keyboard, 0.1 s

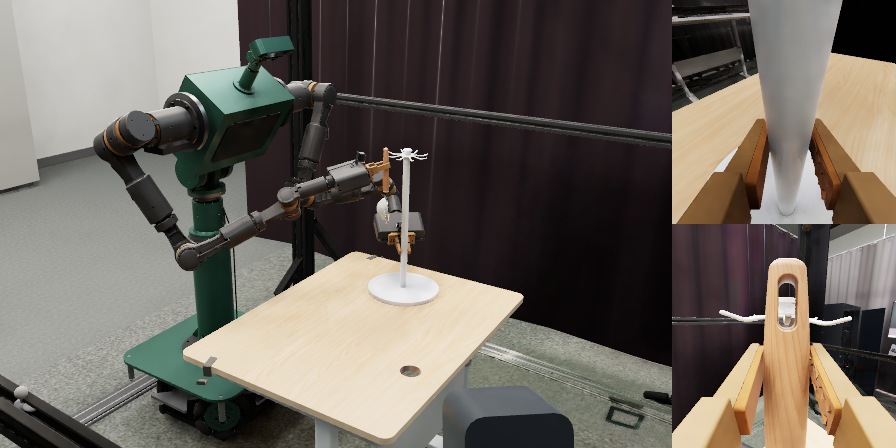R 131 469 1755, 95 -27 18, 18 -3 -98, 22. L 197 728 1777, 7 31 -95, -100 1 -7, 19. Camera 857, 0 34 94, 100 0 0

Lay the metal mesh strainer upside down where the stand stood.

R> a10 r6 s2 x22 L> x19
